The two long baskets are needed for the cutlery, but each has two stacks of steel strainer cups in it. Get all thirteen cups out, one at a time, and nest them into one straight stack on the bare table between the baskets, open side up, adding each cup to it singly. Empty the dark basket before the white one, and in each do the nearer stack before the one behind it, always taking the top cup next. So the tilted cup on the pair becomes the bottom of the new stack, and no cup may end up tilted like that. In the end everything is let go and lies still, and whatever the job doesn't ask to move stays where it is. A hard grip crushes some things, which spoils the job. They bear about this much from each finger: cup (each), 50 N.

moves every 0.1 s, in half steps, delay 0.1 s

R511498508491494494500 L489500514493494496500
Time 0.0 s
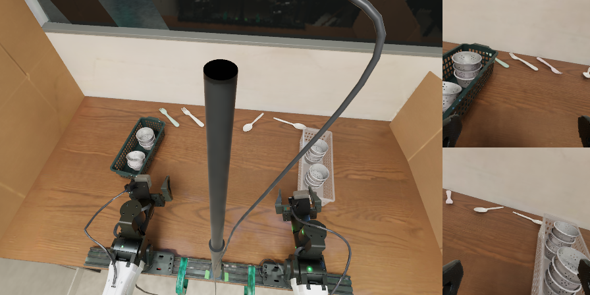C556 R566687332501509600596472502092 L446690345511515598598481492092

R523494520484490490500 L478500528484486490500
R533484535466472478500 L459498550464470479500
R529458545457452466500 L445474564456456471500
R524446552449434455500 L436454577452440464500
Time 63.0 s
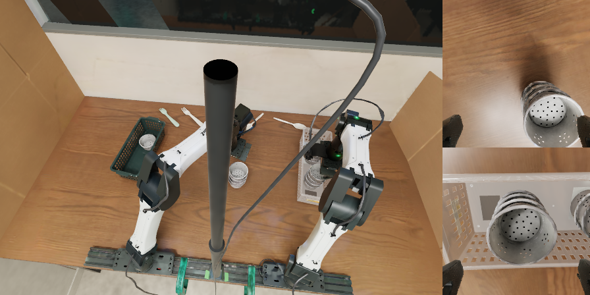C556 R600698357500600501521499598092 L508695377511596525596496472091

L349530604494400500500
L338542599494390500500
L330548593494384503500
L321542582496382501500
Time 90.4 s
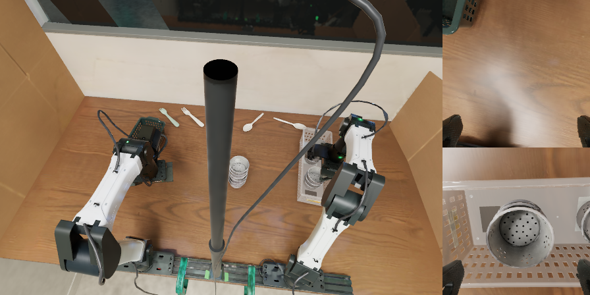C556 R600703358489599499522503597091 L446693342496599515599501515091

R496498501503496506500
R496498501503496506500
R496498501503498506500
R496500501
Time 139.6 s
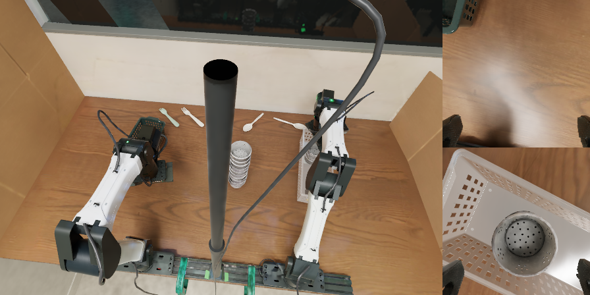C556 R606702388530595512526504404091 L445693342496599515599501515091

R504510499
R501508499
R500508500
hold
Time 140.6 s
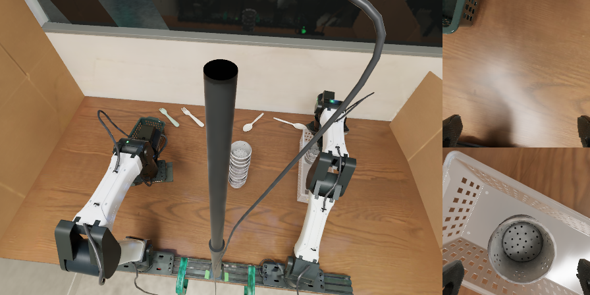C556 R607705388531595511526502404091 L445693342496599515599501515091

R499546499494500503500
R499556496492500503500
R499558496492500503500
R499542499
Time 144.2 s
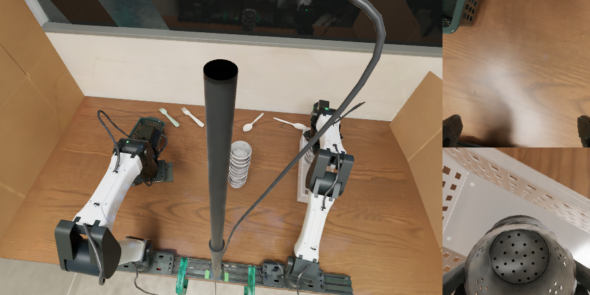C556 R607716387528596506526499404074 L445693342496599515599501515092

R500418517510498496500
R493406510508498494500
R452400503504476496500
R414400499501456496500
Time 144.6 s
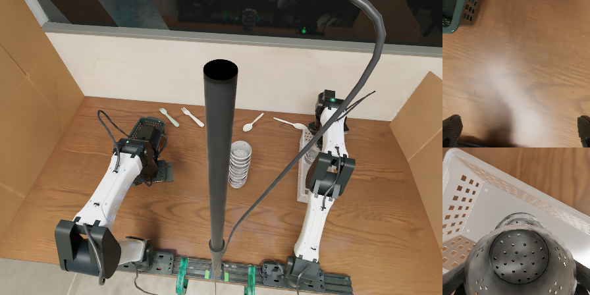C556 R606700388529595512528503404074 L445693342496599515599501515092

R371406488499428496500
R349396486506410494500
R347398467507396496500
R353414456503388497500
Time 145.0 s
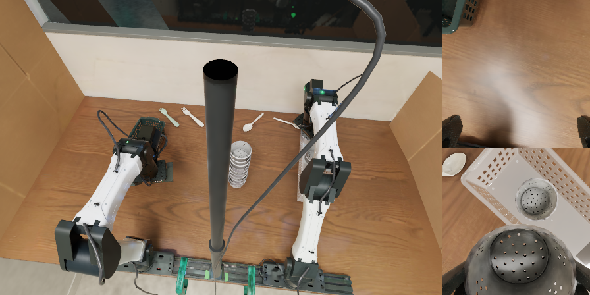C556 R584682385525594525564503423074 L445693342496599515599501515092

R360432449499382496500
R362442449499380496500
R362442446499378496500
R362436440500378497500
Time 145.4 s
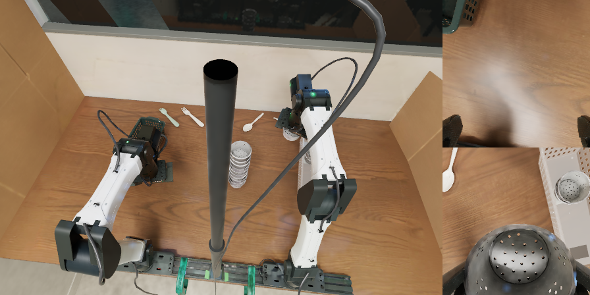C556 R563667377508592537596503472074 L445693342496599515599501515092

R358444436500384497500
R354440443506390500500
R350456447507410501500
R351474452507428501500
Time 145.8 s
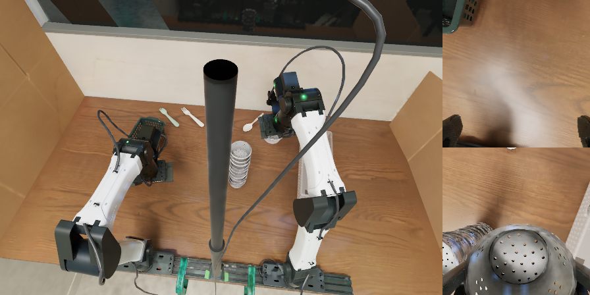C556 R541658367490593536596500527074 L445693342496599515599501515092

R378508458499456501500
R404532467492478500500
R439542476490494499500
R459548485489502497500
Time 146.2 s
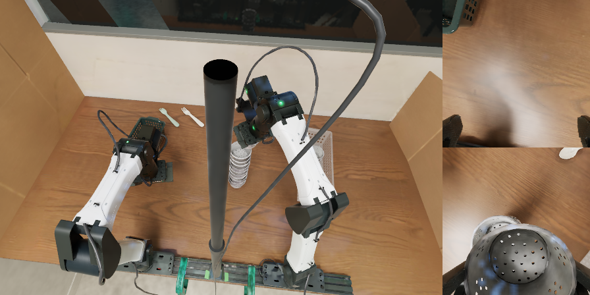C556 R525659361483593533589499546074 L445693342496599515599501515092

R479536493492504500500
R490522499494506500500
R496516501
R496514501
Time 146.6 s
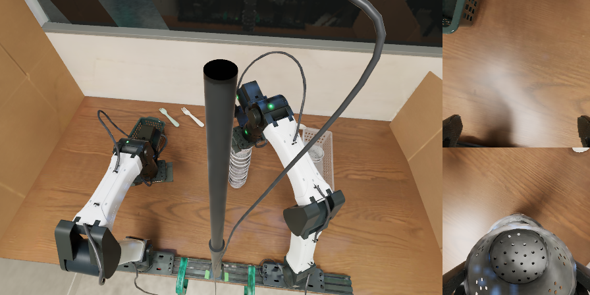C556 R522662360484594530589501546074 L445693342496599515599501515092

R494516503
R494514503
R496514501
R496514501
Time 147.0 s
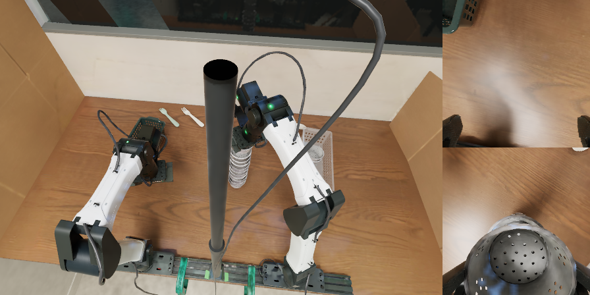C556 R521663360484594530589501545074 L445693342496599515599501515092

R496512501
R499508501
R499506501
R499504501
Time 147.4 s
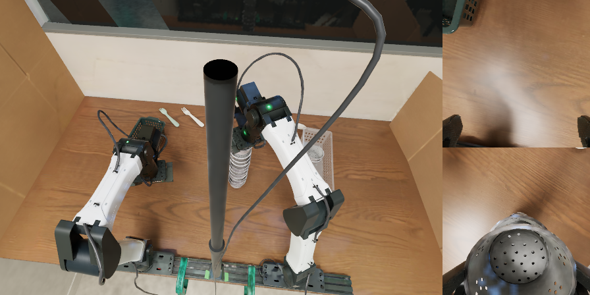C556 R521664360484594530589501545074 L445693342496599515599501515092

hold
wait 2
R499508501
R499514501
R500516500
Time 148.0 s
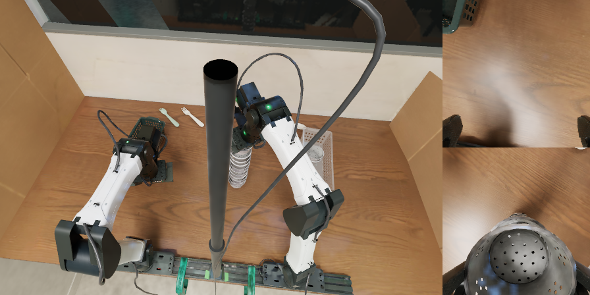C556 R521665360484594529589501545074 L445693342496599515599501515092

R501512499497500497500
R501508499
R501508499
R501512499496500499500
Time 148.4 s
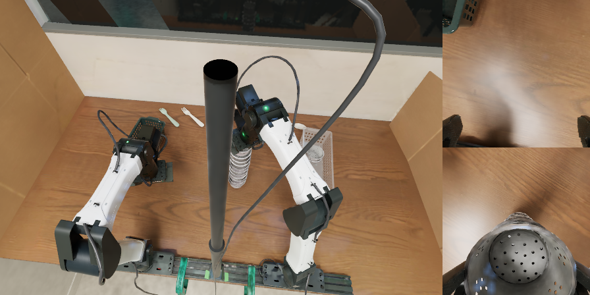C556 R521668360485595528589501545074 L445693342496599515599501515092

R501512499
R501510499
R501516499
R501516499496500499500
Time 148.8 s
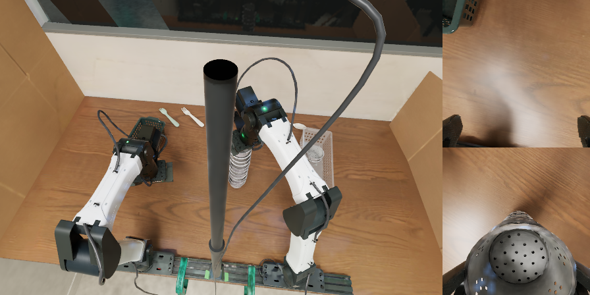C556 R521670360486595527589501545074 L445693342496599515599501515092

R500512497
R501508499
R500510497
R501506499
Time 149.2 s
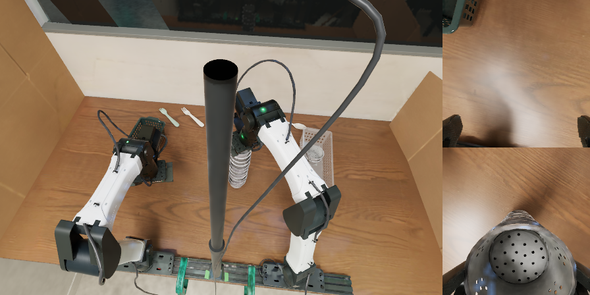C556 R521671360486595526589501545074 L445693342496599515599501515092

R501506496
R501506496
R501506496
R500500500500500500500
hold
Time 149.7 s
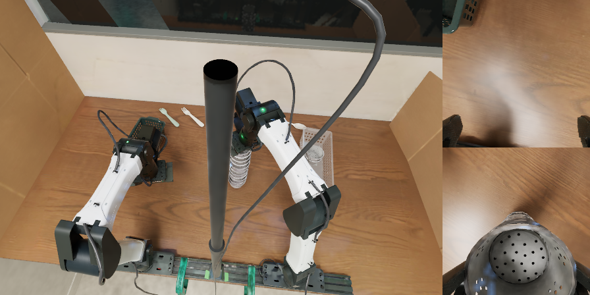C556 R521671361486595527589501545074 L445693342496599515599501515092

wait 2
R500500500500500500518
R500500500500500500518
R500498500500500500511
hold
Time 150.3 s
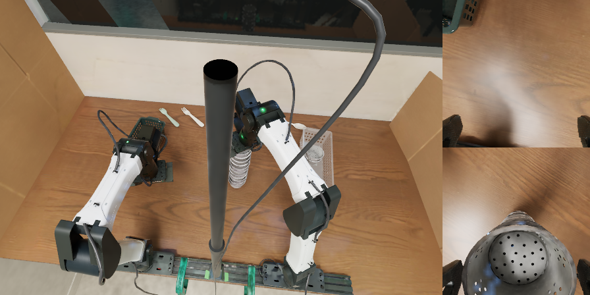C556 R521671361486595526589501545091 L445693342496599515599501515092

R500486500
R500474500
R503444506506500503500
R504420513511500506500
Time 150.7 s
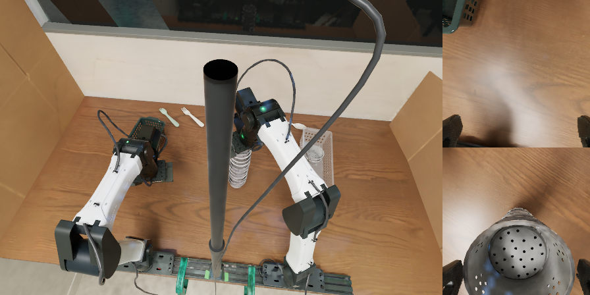C556 R521668360487596525589501545091 L445693342496599515599501515092

R545430531513520507500
R584452546513538507500
R623480551506566506500
R639492550501584504500
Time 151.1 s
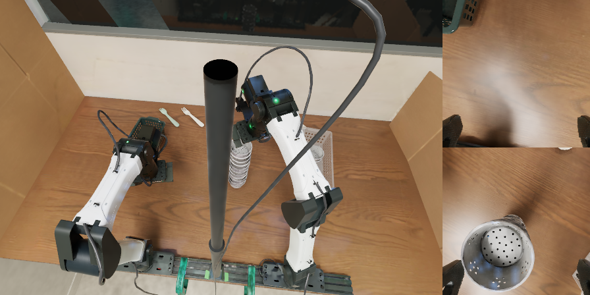C556 R531660365488594532595501530091 L445693342496599515599501515092

R638508548501598504500
R633522550501608504500
R623542554504614504500
R616558559506616506500
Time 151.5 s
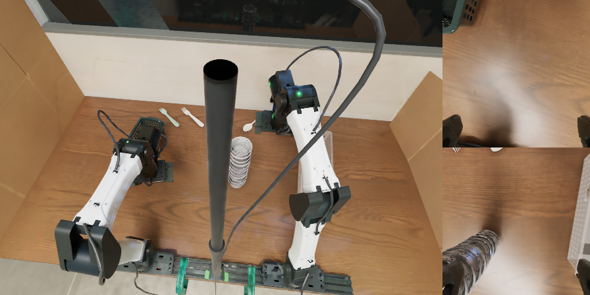C556 R552662372504593535598504479091 L445693342496599515599501515092

R612574554506618506500
R614580550506620506500
R619584547506622506500
R623584546509622506500
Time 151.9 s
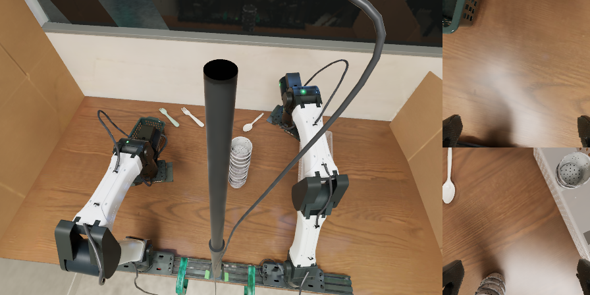C556 R567675381521594528570506429091 L445693342496599515599501515092

R635582548514622503500
R642574547518620501500
R645574539520608500500
R643580526518596498500
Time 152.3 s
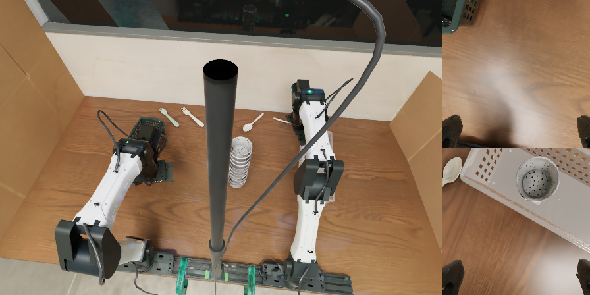C556 R588692388532594514518509402091 L445693342496599515599501515092

R617578509507566499500
R593572502499542499500
R562552500499520499500
R545538500499510499500
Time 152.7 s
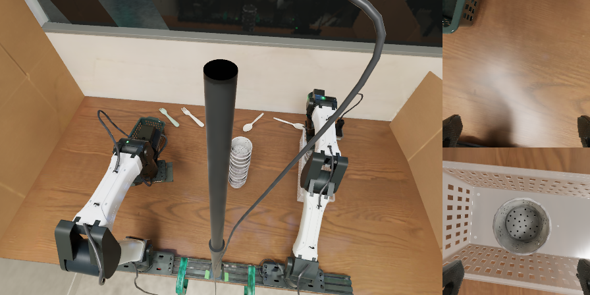C556 R603706388534594505489509401091 L445693342496599515599501515092

R528518497
R520512494
R516512496
R514512497
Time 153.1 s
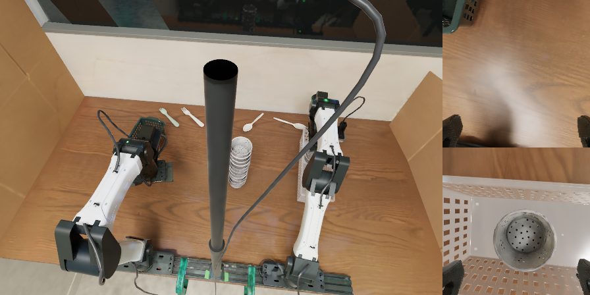C556 R605707388534594505488509401091 L445693342496599515599501515092

R514512497
R514512497
R514508497
R510502499
R506498500
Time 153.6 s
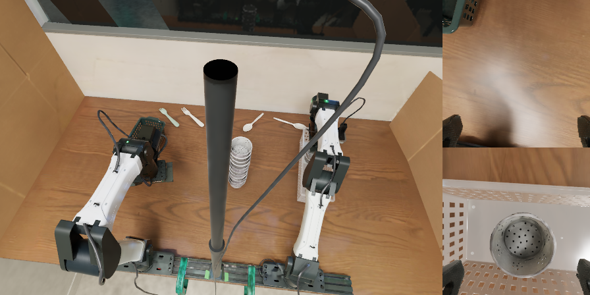C556 R606709388534594503487508401091 L445693342496599515599501515092

R501496501
R501496501
hold
hold
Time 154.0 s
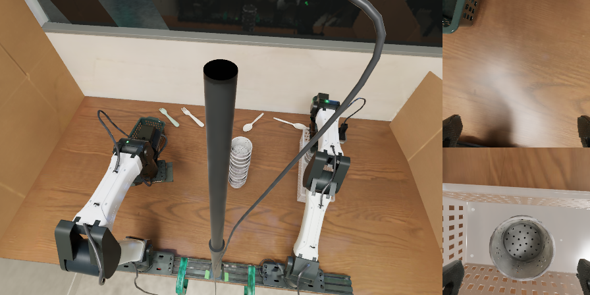C556 R607709388534594503487508401091 L445693342496599515599501516092

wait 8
R500508503500498500500
R500518503497498500500
R500538500492496503500
R499558499484494504500
R499566499483494506500
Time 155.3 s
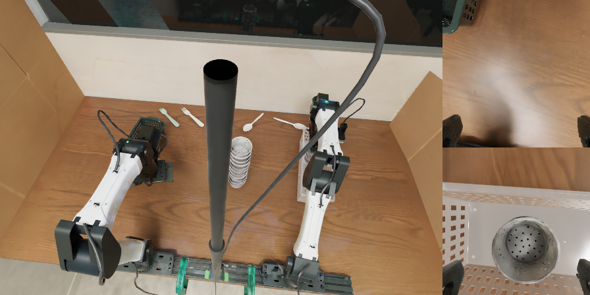C556 R607711389534594503488507401091 L445693342496599515599501516092

R497564494483494506500
R497546492489496506500
R497530492494496503500
R497518492
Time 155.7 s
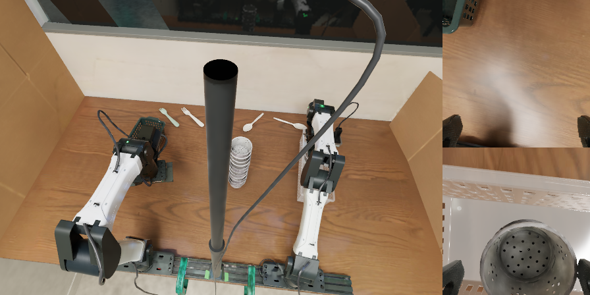C556 R607720390533594499491502400091 L445693342496599515599501516092

R494514486494500503500
R496500490497500503495
R496498490497500503495
R496498490497500503492
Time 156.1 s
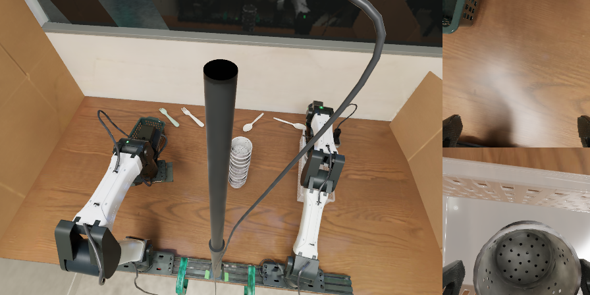C556 R607722389533594498492500400087 L445693342496599515599501516092

R496498490497500503492
R496500490497500503492
R497498492497500503492
R497494494500500503492
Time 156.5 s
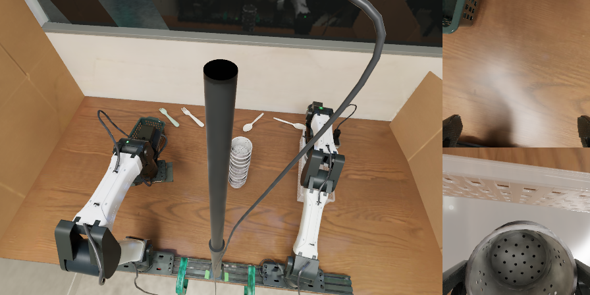C556 R607723388533594496492499400075 L445693342496599515599501516092

R497490500501500501492
R499492499501500501492
R499492501501500501495
R499492501501500501495
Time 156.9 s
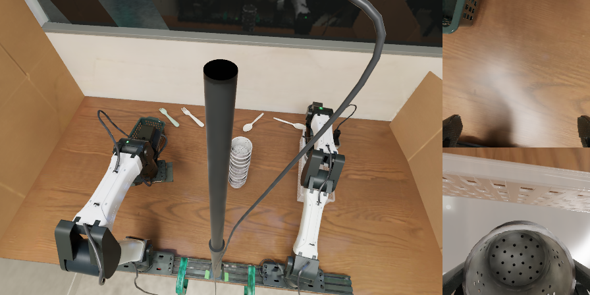C556 R607723388532595496492498400074 L445693342496599515599501516092

R499492501503500500506
R499492504
R499492501
R501494501
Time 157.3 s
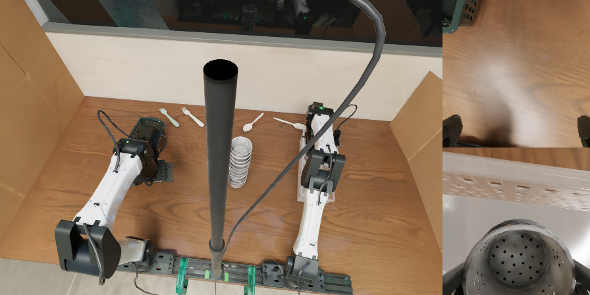C556 R607723388532595496492498400074 L445693342496599515599501516092

R501496501
hold
hold
hold
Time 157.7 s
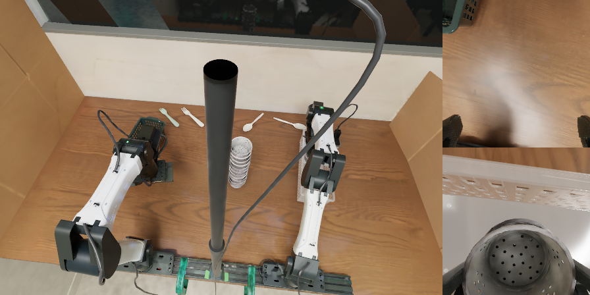C556 R607722388532595496492499400074 L445693342496599515599501516092

hold
hold
hold
hold
